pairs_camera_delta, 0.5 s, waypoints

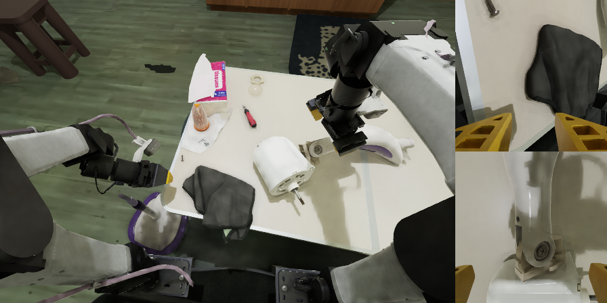R 251 -50 481, 22 39 89, 31 84 -44, 89. L -175 78 548, 73 27 62, 67 -16 -72, 32. Camera 573, -2 -45 -89

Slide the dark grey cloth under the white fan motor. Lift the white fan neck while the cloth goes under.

R: position x=+19 y=+36 z=+69 rotation rx=-1.0 ry=-0.3 rz=+0.2 grip=-11 | L: position x=+35 y=+6 z=+19 rotation rx=-0.7 ry=-0.2 rz=+0.0 grip=+1
